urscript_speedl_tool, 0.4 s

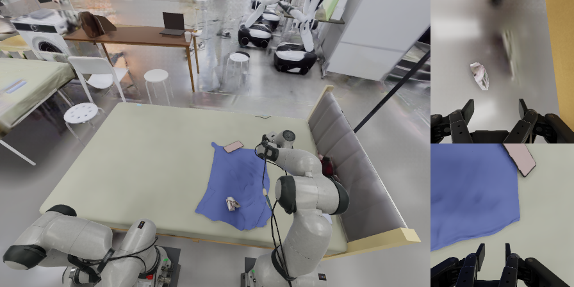R 416 978 727, 2 93 37, 19 -37 91, 35. L -645 1383 111, 1 85 52, 27 -51 82, 73. Camera 1655, 3 77 63, 100 -3 0

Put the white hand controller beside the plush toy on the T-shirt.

speedl(in_tool([0.000, 0.000, 0.000, 0.00, 0.00, 0.00]), a=5) # right
rq_move(155) # right
speedl(in_tool([-0.018, -0.026, 0.115, 0.08, 0.19, -0.24]), a=5) # left
rq_move(43) # left
